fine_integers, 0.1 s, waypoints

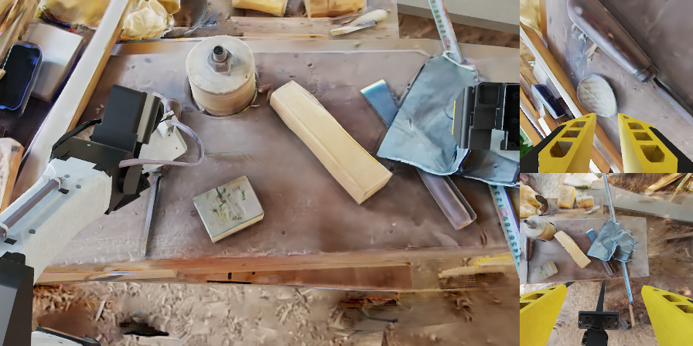R 270 -268 318, 46 2 -89, 1 -100 -1, 94. L 302 216 57, 40 25 -88, -72 -51 -47, 27. Camera -32 -10 927, 35 2 -94, 5 -100 0
27045,-26781,31845,-30372,-111,-7348,9400,30220,21615,5735,-23885,12526,-3363,2675

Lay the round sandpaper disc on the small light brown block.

27047,-26778,31855,-30370,-112,-7355,9400,29323,22198,4224,-24000,12642,-2903,2593
